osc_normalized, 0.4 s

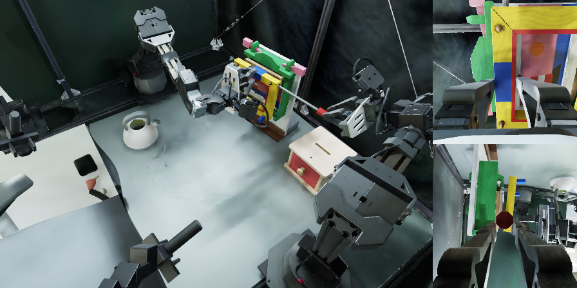R 231 -230 279, -11 86 -50, -99 -16 -5, 18. L 170 9 279, 99 17 -4, -5 1 -100, 25. Camera -311 -529 794, 35 55 -76, 84 -55 -1

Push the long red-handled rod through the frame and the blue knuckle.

[-0.013, -0.003, 0.010, -0.005, 0.000, 0.011, 1.00, -0.004, 0.001, -0.009, 0.000, 0.000, 0.000, 1.00]
